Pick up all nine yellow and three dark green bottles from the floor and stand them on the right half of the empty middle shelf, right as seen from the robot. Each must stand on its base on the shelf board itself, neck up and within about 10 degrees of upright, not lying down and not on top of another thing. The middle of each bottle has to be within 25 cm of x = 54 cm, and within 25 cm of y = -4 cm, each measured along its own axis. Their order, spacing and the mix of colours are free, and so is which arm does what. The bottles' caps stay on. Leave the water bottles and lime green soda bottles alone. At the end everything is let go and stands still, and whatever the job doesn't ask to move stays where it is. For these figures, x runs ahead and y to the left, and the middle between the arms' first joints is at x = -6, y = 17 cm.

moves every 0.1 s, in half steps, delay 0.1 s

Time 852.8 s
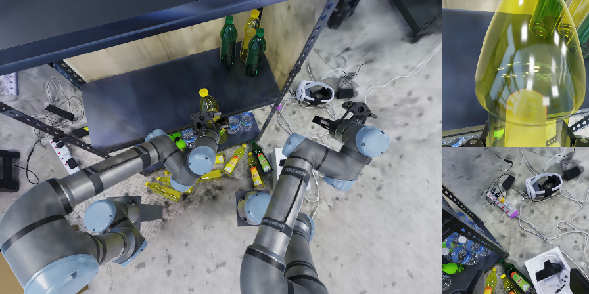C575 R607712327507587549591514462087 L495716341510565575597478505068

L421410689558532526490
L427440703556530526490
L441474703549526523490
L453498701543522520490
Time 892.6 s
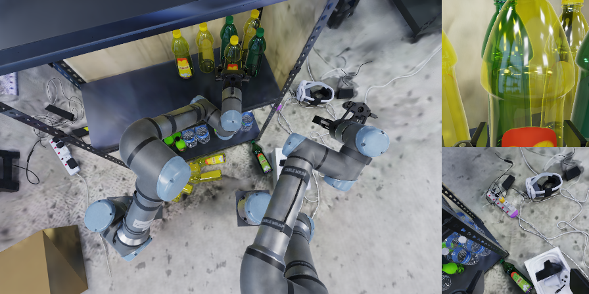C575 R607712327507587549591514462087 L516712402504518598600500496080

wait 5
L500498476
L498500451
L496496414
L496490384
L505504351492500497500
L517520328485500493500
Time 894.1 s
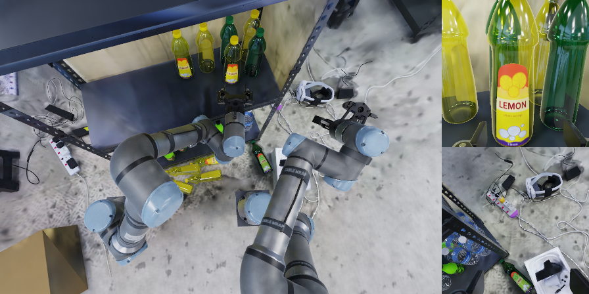C575 R607712327507587549591514462087 L520717373505527596600496496080

L568646353453500480500
L567662367451500479500
L568680388451500477507
L565690406451500477507
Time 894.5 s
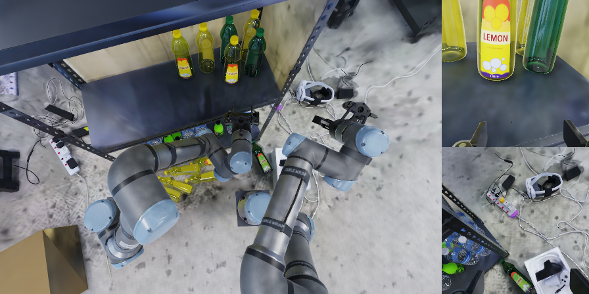C575 R607712327507587549591514462087 L528734355508544590599487497080

L562704423451500477507
L559712437451500477507
L556716447451500477500
L554718457451500477500
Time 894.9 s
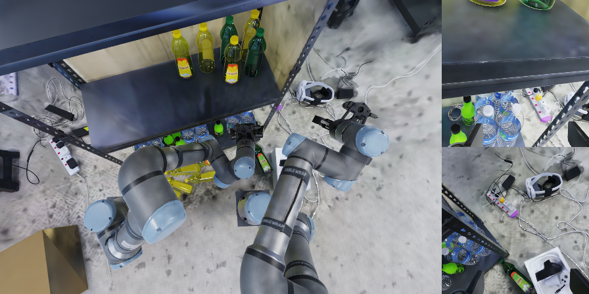C575 R607712327507587549591514462087 L536757345514560579597477500087

L553718464451500477500
L552720470453500478500
L551720476453500478500
L550720478455500478500
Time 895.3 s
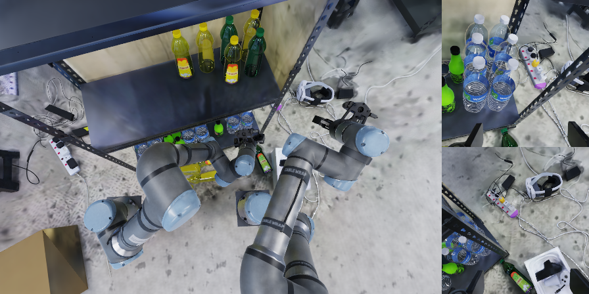C575 R607712327507587549591514462087 L543783341520573566595469505087

L548720482455500478500
L547720484457500478500
L545720485457500478500
L545720485457500478500
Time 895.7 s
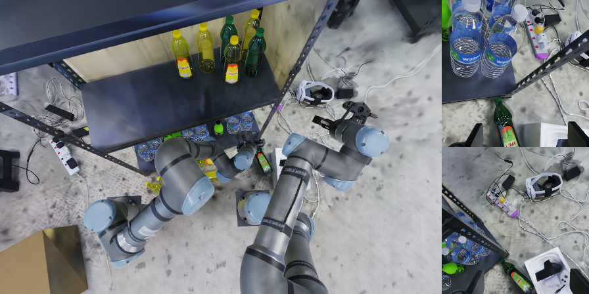C575 R607712327507587549591514462087 L549810339527581551592462512087

L545720487457500478500
L543720487457500478500
L542720489455502478500
L542720489455502478500
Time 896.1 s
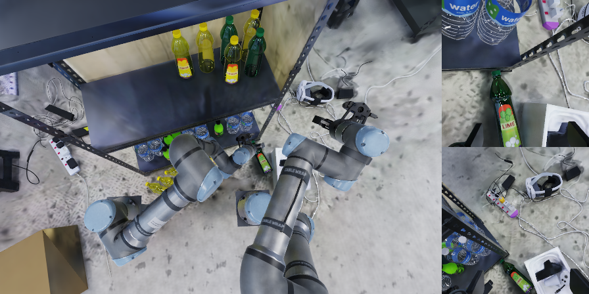C575 R607712327507587549591514462087 L555836337535586536588456519087

L540718491455502478500
L538718490455500478500
L534702492459500479500
L532690493461500479500
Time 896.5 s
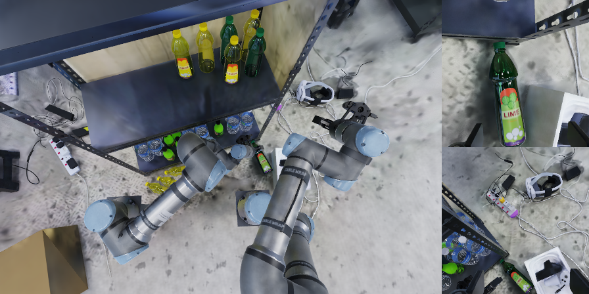C575 R607712327507587549591514462087 L560862336544588520584453526087

L525662494467500482500
L521640495470500485500
L513598496479500490500
L507564497487500494500
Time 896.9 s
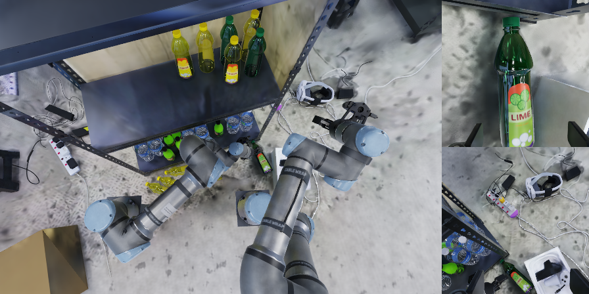C575 R607712327507587549591514462087 L564882336550586507580450533087

L503536496492500497500
L500518498
L498510498
L498506500
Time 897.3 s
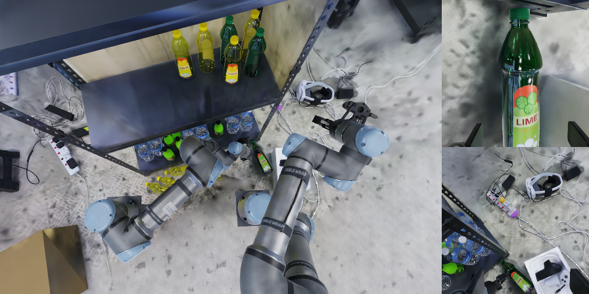C575 R607712327507587549591514462087 L565887335552585503579450535087

L498504500
hold
hold
hold
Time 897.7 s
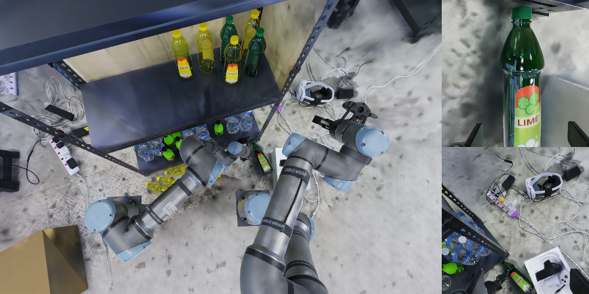C575 R607712327507587549591514462087 L565888335552585503579450536087

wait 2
L510514502
L522528504500500502500
L534544506499500504500
L542552505499500506500
L544556503499500508500
L544556503499500508500
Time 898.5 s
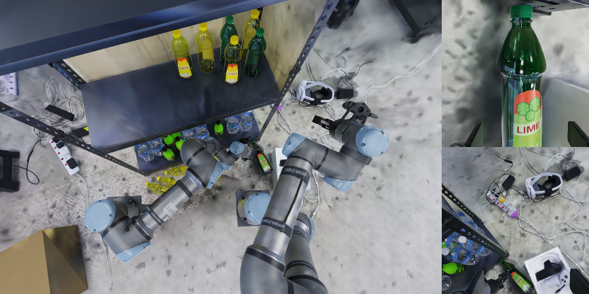C575 R607712327507587549591514462087 L568893336551586503580451536087

L540554503
L538554500
L535550500
L531548499
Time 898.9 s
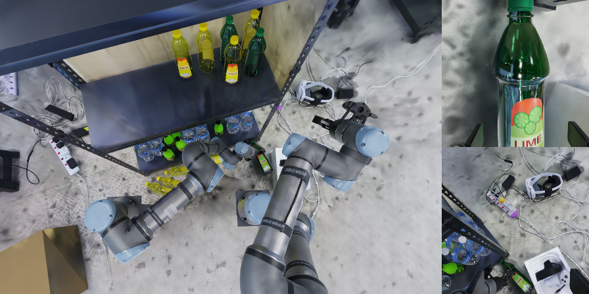C575 R607712327507587549591514462087 L572899337549587502581454536087

L527544498
L525542498
L523538498
L520536499
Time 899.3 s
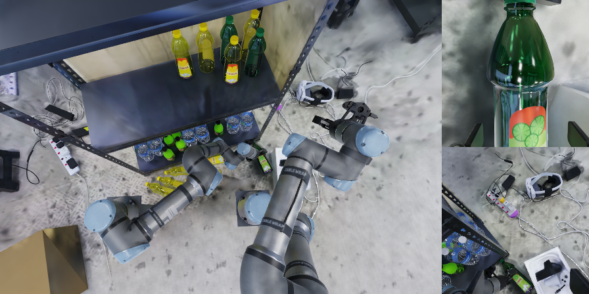C575 R607712327507587549591514462087 L576905337548587502581454536087

L518532499
L516528499
L514524498
L513522498
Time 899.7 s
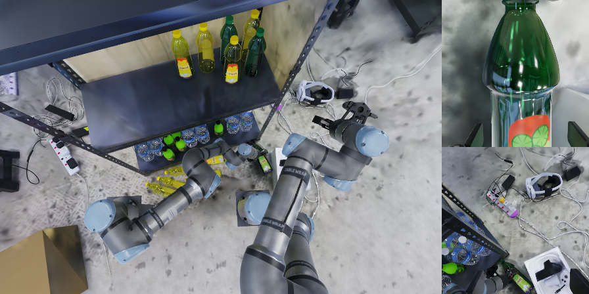C575 R607712327507587549591514462087 L578909337548587502581454536087

L513520498
L511518498
L511516498
L509514497
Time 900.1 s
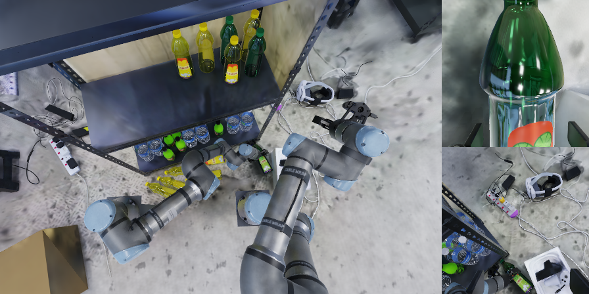C575 R607712327507587549591514462087 L579911337548587502581454536087

L505512495
L499510494
L497506493500500500460
L497504495500500500460
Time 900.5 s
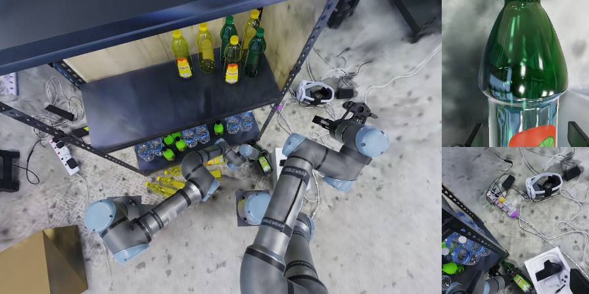C575 R607712327507587549591514462087 L580912337548587502581454536087

L499502496500500500460
hold
L502498498502500500460
L500500498500500500460
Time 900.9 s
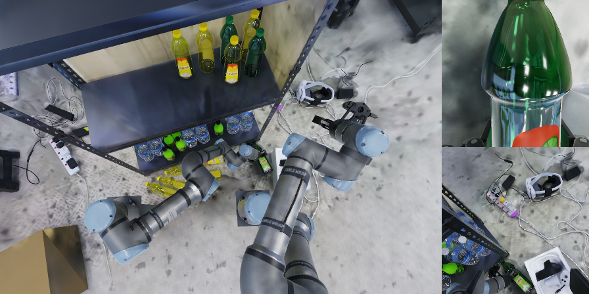C575 R607712327507587549591514462087 L579913337549587502581454537066

L500500498500500500460
L500500498500500500460
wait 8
L501492496
L499482494
L496462489
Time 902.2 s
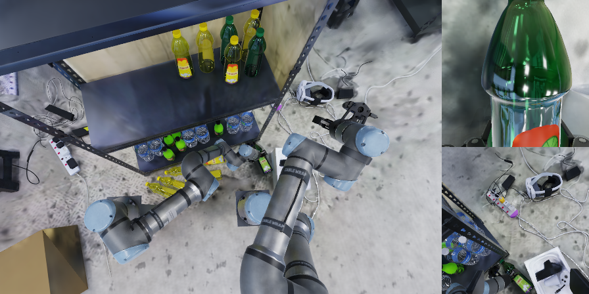C575 R607712327507587549591514462087 L579913337549587502581454537065

L493442485
L491404480
L490374474
L477342468506502499490
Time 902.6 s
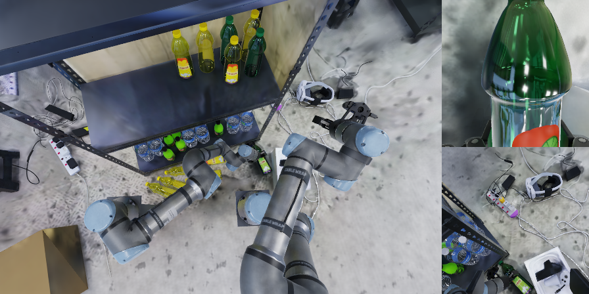C575 R607712327507587549591514462087 L577908335548588502581455537065

L466316464510504500490
L453296466518506503490
L447284467524510504490
L444278472530510505490
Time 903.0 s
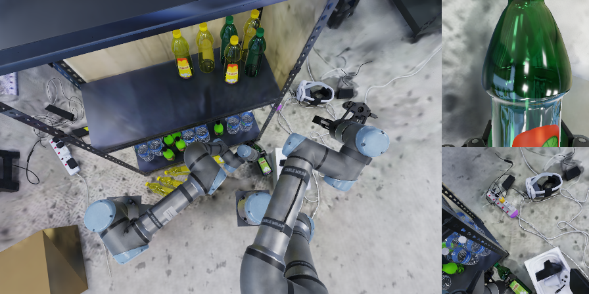C575 R607712327507587549591514462087 L573889331547588504582454535065

L444274474535512506490
L443274478539512507490
L445272480541514507490
L446272483543514507490
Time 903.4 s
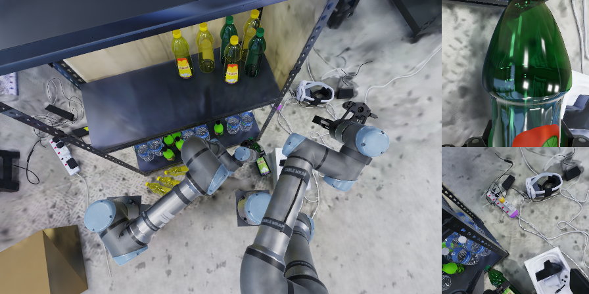C575 R607712327507587549591514462087 L566863328545588514585453525065

L446272485545514508490
L447272487547512510490
L447270489547512510490
L447270491547512510490
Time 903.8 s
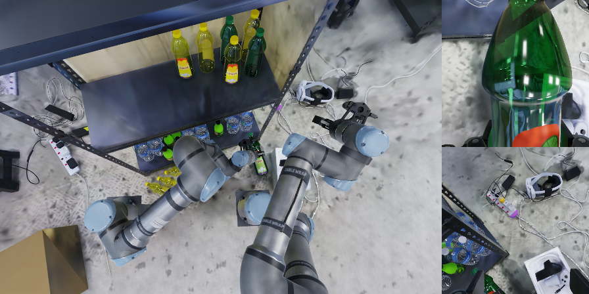C575 R607712327507587549591514462087 L559837326542586527588453512065

L448270493549512510490
L448270497549512510490
L447270499549510510490
L449270503551508511490
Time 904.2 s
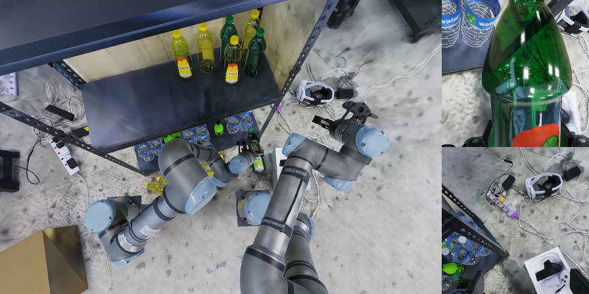C575 R607712327507587549591514462087 L552810325540582542590457498065

L448270507551508511490
L449270514551506511490
L450268518553504511490
L451268526553502513490
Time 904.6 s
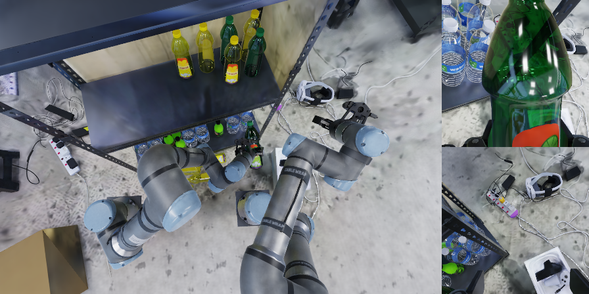C575 R607712327507587549591514462087 L546784326538574556592463487065

L452268530555500513490
L455270537556498514490
L456272541556496516490
L461272550558492516490
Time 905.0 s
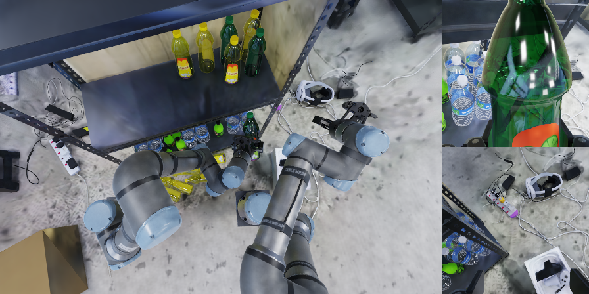C575 R607712327507587549591514462087 L540757330534561571594472479065

L464270555560490516490
L474270567562486517490
L481274576564484519490
L496294593562480519490
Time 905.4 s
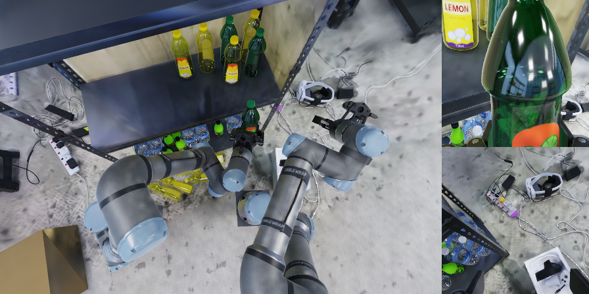C575 R607712327507587549591514462087 L536731337527544586596485477065

L510314605560476518490
L521366617546478514490
L525410624535482510490
L521450617521488506490
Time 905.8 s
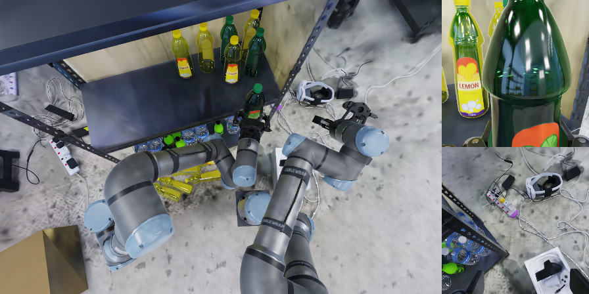C575 R607712327507587549591514462087 L537709349517524596599497483065

L516478606512494502490
L509490577506496501490
L506496550
L503496529
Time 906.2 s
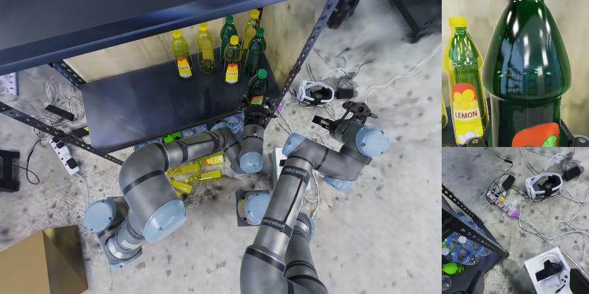C575 R607712327507587549591514462087 L539705362513518598599500487065

L502496514
L501496506
L500496502
hold
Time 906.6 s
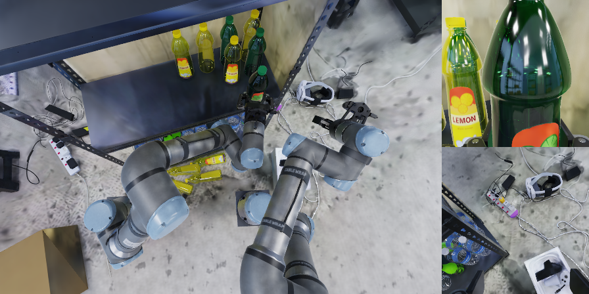C575 R607712327507587549591514462087 L539705364512518598599500488065

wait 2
L502498514498502500490
L505500531
L506502550496502501490
L508504562
L509512566494500501490
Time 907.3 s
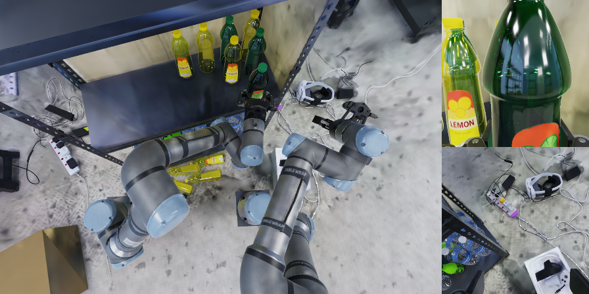C575 R607712327507587549591514462087 L540704368513518597599500487065

L509514568
L509516564
L508518562
L507520556
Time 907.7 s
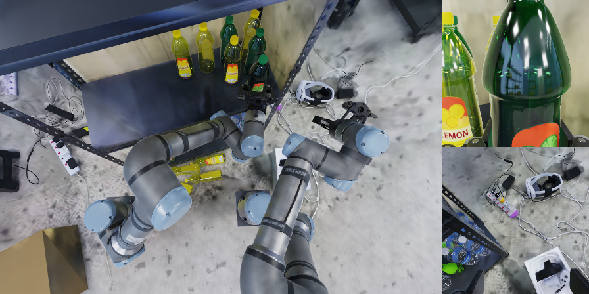C575 R607712327507587549591514462087 L541706375513520597599500487065

L507522552
L506522546
L505522539
L504522533
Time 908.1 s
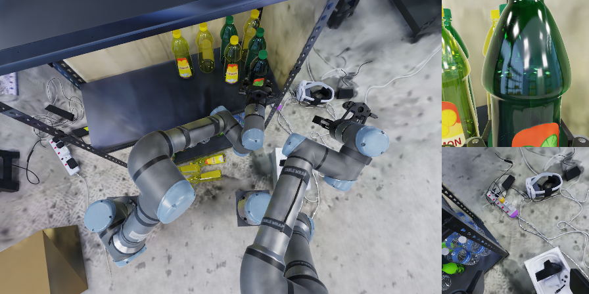C575 R607712327507587549591514462087 L542708382513520597599500487065

L504522527
L503520519
L502518511
L501514506500500502515
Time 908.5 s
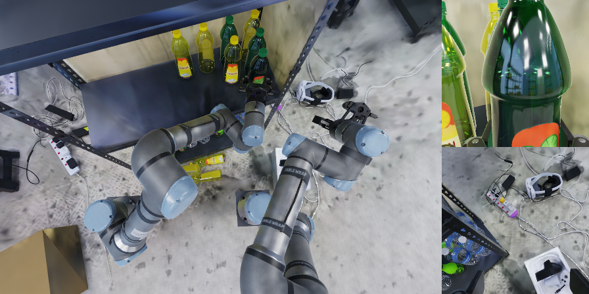C575 R607712327507587549591514462087 L542710385513521597599500487065

L500510502500500502515
L500508502500500502515
L500506502500500500515
L500504502500500500515
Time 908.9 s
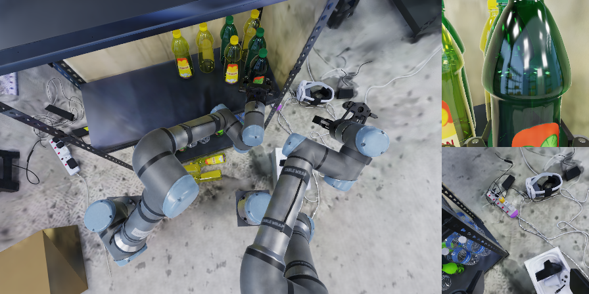C575 R607712327507587549591514462087 L542711386513521597599500487071

L500506500
L500506500
L500506500
L500504500
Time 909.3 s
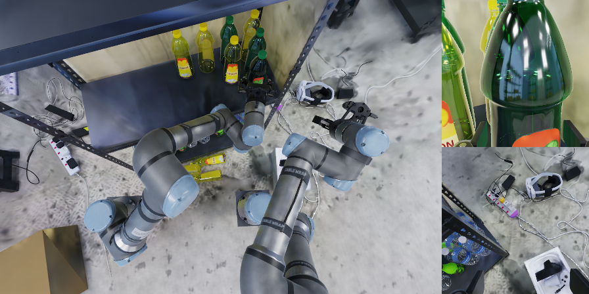C575 R607712327507587549591514462087 L542711386513520597599500487080

hold
hold
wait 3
L496500475
L494498452
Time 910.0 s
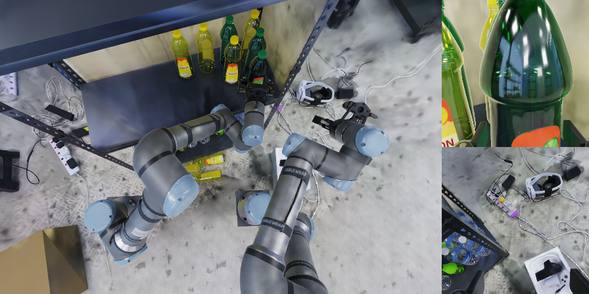C575 R607712327507587549591514462087 L542712386513521597599501487080

L488494415
L486484382
L469474351502508502500
L454464328501516506500
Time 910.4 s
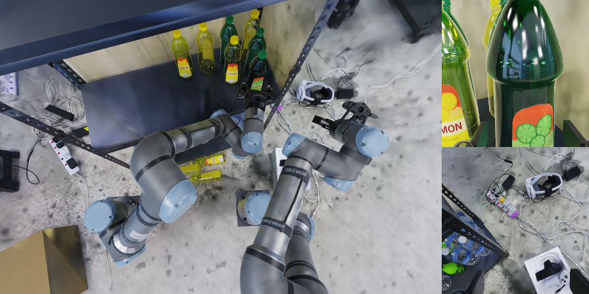C575 R607712327507587549591514462087 L541712377513521597599501487080

L436450315500526510500
L423440308499534516500
L415432307501540518500
L411426306500544522500
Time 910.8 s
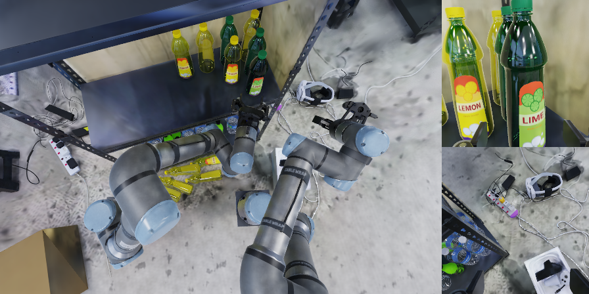C575 R607712327507587549591514462087 L534708356520522595597505478080

L411420306502546525500
L411416306502548527500
R480516501496494497489 L413412307502548527507
R462530500493490495489 L415412307501550529507
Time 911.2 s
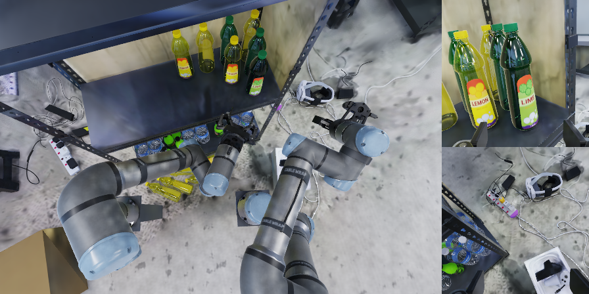C575 R607712327507587549591514462087 L524698334535525590591514460080

R429554498486482489489 L417410307501550529507
R405572496478476486490 L417410307503550529507
R377594495472468483500 L417410307503552529500
R357610494467462478500 L417408307503552529500
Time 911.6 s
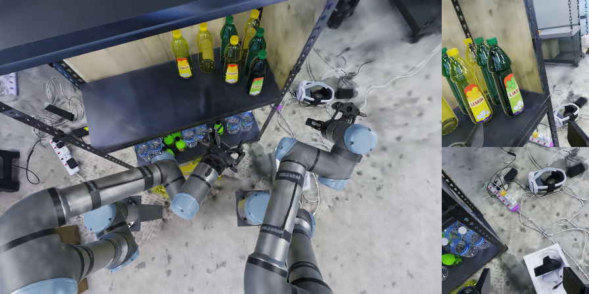C575 R600717328507589545594509467076 L514687311550530581578525443087

R341622491464458476500 L417408307505552529500
R331630489462456473500 L417408307505552529500
R328632485464454472500 L415408307505552527500
R326634482464454472500 L413408309505554527500
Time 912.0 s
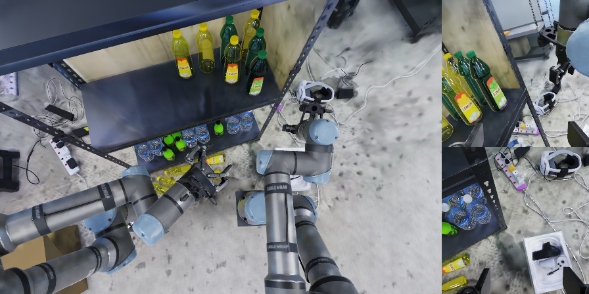C575 R581731327509594532598497483076 L504676288562536570561534428087

R325634478466454472500 L411408308505554527500
R326634476467452470500 L409404310505556527500
R326634472469452470500 L406404312505556527500
R327636468471452469500 L404402313504558527500
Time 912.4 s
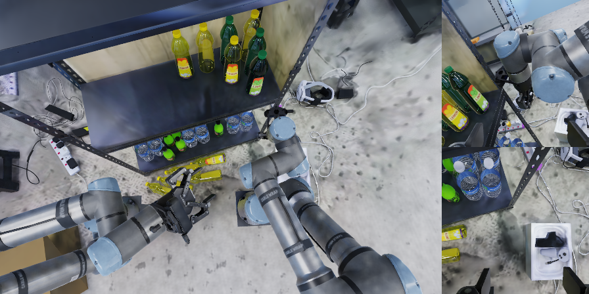C575 R560747325514597520599485503076 L494666265572543555539542418087

R328636464475452469500 L400402314504558527500
R328636460477452470500 L398402314504560527500
R331638457480450472500 L395402318504560525500
R333640453482450473500 L393404319504562525500
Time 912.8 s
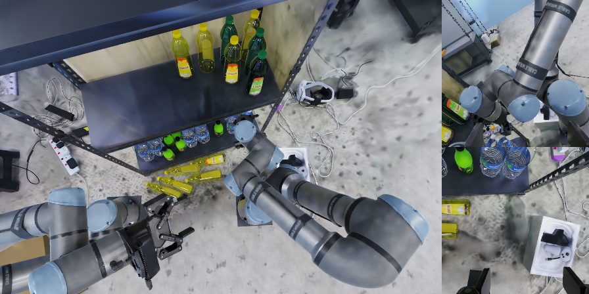C575 R538764322523596513593474525076 L484654243577551538513546412087

R338644450486448475500 L398408335502558523500
R340646448488448476500 L403414345502556523500
R346650449489448480500 L415426370501548518500
R350652452491448482500 L426436388501542516500
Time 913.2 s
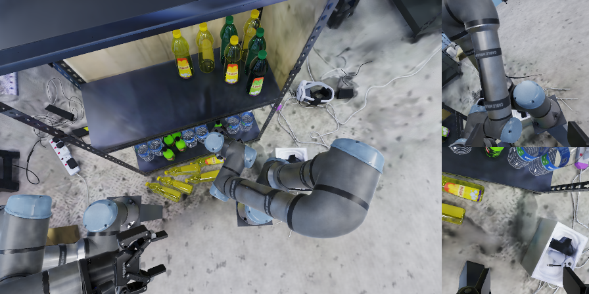C575 R518781316531594512582467546076 L472644222579559519487547413087

R353656457493446485500 L448456422500530512500
R354660463494446487500 L466470452501520506500
R355664469496444489500 L480482472499512504500
R356668473495444491500 L490490486500506502500
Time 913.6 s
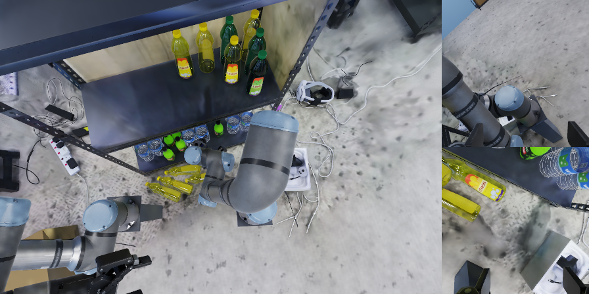C575 R500799311534593516568464564076 L465638212577563509472546416087

R358674478495444493500 L495494493
R359676480495444493500 L497496495
R361680482495442495500
R360680486497442495500
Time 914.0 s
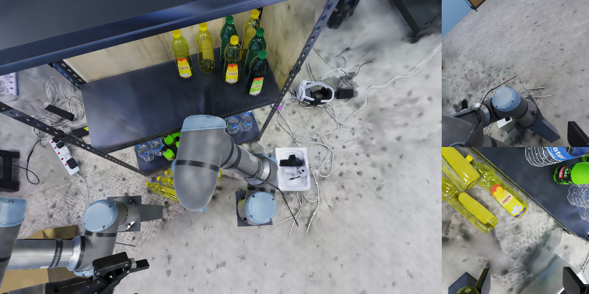C575 R483819309533592522550463579076 L464637210577564507470545416087

R362682489496442497500
R362682489496442497500
R364682491496442497500
R366684491496444497500
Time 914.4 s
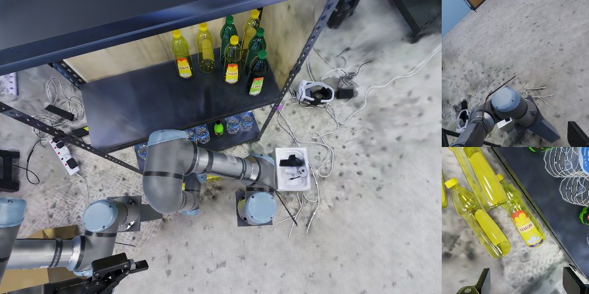C575 R466841307528592528529464589076 L464637210577564507470545416087

R368682492496444499500
R368682492496444499500
R377670493496446499500
R385660495498450500500
